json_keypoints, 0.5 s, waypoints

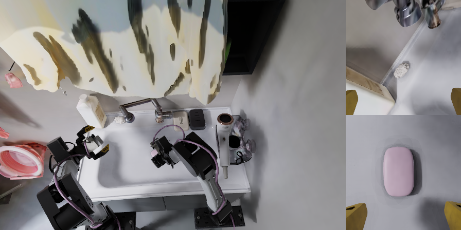R 326 11 -75, 36 30 -89, 64 -76 0, 76. L 341 284 150, 77 -55 -34, -63 -56 -53, 94. Camera -92 -38 985, 54 -2 -84, -5 -100 -1
{"right": {"points": [283.2, -24.9, 31.2, 295.1, 47.6, -75.1, 356.9, -25.8, -75.0]}, "left": {"points": [249.1, 349.5, 191.0, 305.0, 252.2, 120.1, 377.1, 316.0, 180.5]}}

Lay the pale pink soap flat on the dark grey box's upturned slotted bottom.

{"right": {"points": [290.0, -13.8, 19.0, 302.3, 59.3, -86.7, 364.5, -12.5, -86.4]}, "left": {"points": [249.0, 349.3, 190.8, 304.8, 251.8, 119.7, 377.3, 316.0, 180.5]}}
